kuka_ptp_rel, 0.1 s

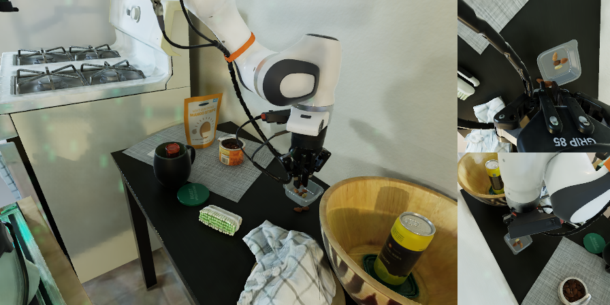R joints 9 39 -27 -105 18 140 90, 618 -197 79, 0 -7 -100, 88 -47 3, 20. Camera 95 -437 502, 61 58 -54, 71 -70 5

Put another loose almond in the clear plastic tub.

PTP_REL {A1 0.86, A2 1.00, A3 -0.27, A4 1.25, A5 -1.76, A6 -0.29, A7 -0.30}
GRIP(0.2)
